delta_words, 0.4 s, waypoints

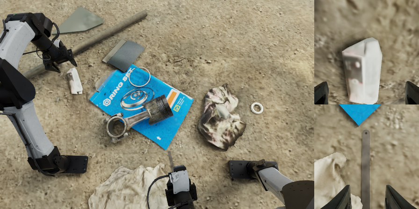R 69 656 -94, -11 83 55, 98 -1 20, 37. L -438 658 388, 7 99 -11, 92 -2 39, 79. Camera 725, -1 96 29, 100 1 0

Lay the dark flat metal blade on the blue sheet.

R left 5 down 54 away 10 tipright 1 open 1 L close 1
